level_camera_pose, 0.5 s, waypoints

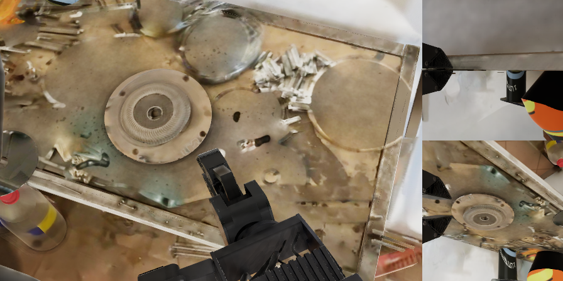R -31 603 242, -31 59 75, -23 -81 55, 23. L -388 699 250, 53 0 85, 0 -100 0, 2. Camera 700, -4 91 42, 100 5 0
R492651310469559575477419555023 L403675312553500585500400500002

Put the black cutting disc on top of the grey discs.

R492651310470559574477420555024 L405664315553500585500400500000
